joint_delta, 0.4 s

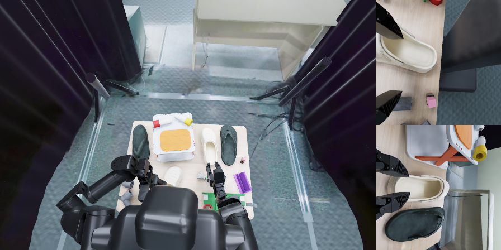R joints 36 -19 8 -136 -13 34 -10, 358 -190 97, 85 13 -52, 17 -98 3, 30. L joints -15 48 -42 -122 -24 -33 -97, 184 119 104, -31 -19 -93, -10 98 -17, 94. Camera 58 -46 1233, 44 1 -90, 5 -100 1

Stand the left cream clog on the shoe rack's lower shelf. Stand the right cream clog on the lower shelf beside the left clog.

R484489540528494476464499 L416444346508449503447500
